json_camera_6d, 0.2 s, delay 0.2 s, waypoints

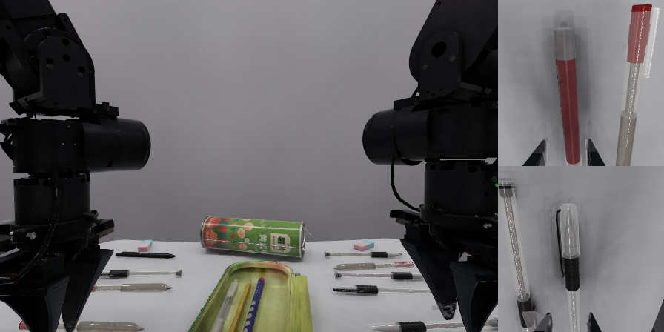R 195 139 249, 1 100 3, 11 3 -99, 22. L -178 153 251, 1 100 2, 7 -2 100, 24. Camera 190, -1 -100 -3
{"right": {"position": [0.195, 0.139, 0.249], "rotation": [0.994, -0.014, 0.105, 0.105, 0.031, -0.994], "gripper": 0.022}, "left": {"position": [-0.178, 0.153, 0.251], "rotation": [-0.998, 0.010, 0.069, 0.069, -0.024, 0.997], "gripper": 0.024}}

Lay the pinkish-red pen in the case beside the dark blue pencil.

{"right": {"position": [0.196, 0.140, 0.249], "rotation": [0.994, -0.012, 0.105, 0.105, 0.031, -0.994], "gripper": 0.023}, "left": {"position": [-0.177, 0.173, 0.253], "rotation": [-0.998, 0.010, 0.061, 0.061, -0.027, 0.998], "gripper": 0.023}}
